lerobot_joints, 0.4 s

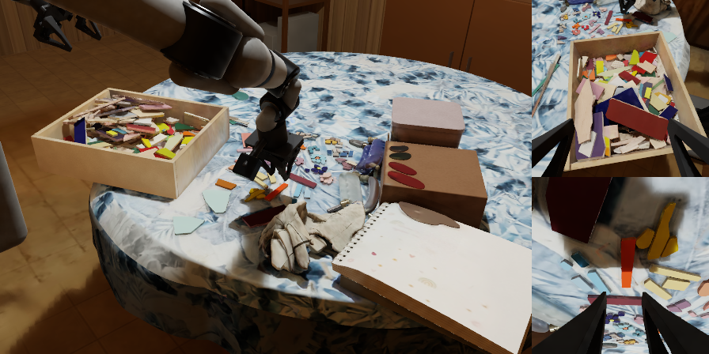R joints -55 32 -68 -70 -83 -46 -27, 505 -158 52, 25 4 -97, -18 98 -1, 33. L joints -47 101 -64 -104 52 -22 -60, 354 324 251, 26 -75 -61, -95 -32 -1, 90. Camera -146 -783 605, 59 61 -53, 72 -70 1
{"right_j1.pos": -55.5, "right_j2.pos": 31.7, "right_j3.pos": -67.8, "right_j4.pos": -70.1, "right_j5.pos": -82.7, "right_j6.pos": -46.2, "right_j7.pos": -27.3, "right_grip.pos": 37, "left_j1.pos": -46.8, "left_j2.pos": 100.7, "left_j3.pos": -64.1, "left_j4.pos": -103.8, "left_j5.pos": 52.0, "left_j6.pos": -21.8, "left_j7.pos": -59.9, "left_grip.pos": 99}

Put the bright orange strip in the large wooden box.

{"right_j1.pos": -54.2, "right_j2.pos": 30.8, "right_j3.pos": -67.7, "right_j4.pos": -69.1, "right_j5.pos": -84.6, "right_j6.pos": -44.9, "right_j7.pos": -26.5, "right_grip.pos": 38, "left_j1.pos": -46.8, "left_j2.pos": 100.7, "left_j3.pos": -64.1, "left_j4.pos": -103.8, "left_j5.pos": 52.0, "left_j6.pos": -21.8, "left_j7.pos": -59.9, "left_grip.pos": 99}
